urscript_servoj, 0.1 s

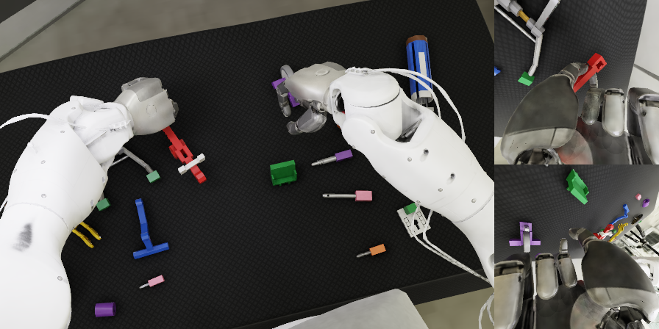R joints 47 -30 46 88 -109 43 -28, 516 -85 119, -11 28 -95, -99 7 13, 15, tips -40 -85 193, -38 -106 193, -20 -77 100, 0 -78 94, 18 -84 82. L joints 94 -22 -46 49 -123 -34 18, 615 159 69, 49 7 -87, 36 -93 12, 11, tips -39 87 190, -40 107 191, -22 77 101, -3 78 96, 16 84 85. Camera 239 62 940, 25 -6 -97, -24 -97 0
servoj([0.8215, -0.5241, 0.8080, 1.5319, -1.9100, 0.7442, -0.4876]) # right
rq_move(216) # right
set_thumb([-0.040, -0.085, 0.193]) # right
set_index([-0.038, -0.106, 0.193]) # right
set_middle([-0.020, -0.077, 0.100]) # right
set_ring([0.000, -0.078, 0.094]) # right
set_little([0.018, -0.084, 0.082]) # right
servoj([1.6387, -0.3873, -0.8038, 0.8617, -2.1515, -0.5992, 0.3060]) # left
rq_move(226) # left
set_thumb([-0.039, 0.087, 0.190]) # left
set_index([-0.040, 0.107, 0.191]) # left
set_middle([-0.022, 0.077, 0.101]) # left
set_ring([-0.003, 0.078, 0.096]) # left
set_little([0.016, 0.084, 0.085]) # left

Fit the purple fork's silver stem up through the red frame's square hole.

servoj([0.9620, -0.6172, 0.7365, 1.5135, -1.9164, 0.5704, -0.3751]) # right
rq_move(212) # right
set_thumb([-0.039, -0.085, 0.193]) # right
rq_move(255) # left
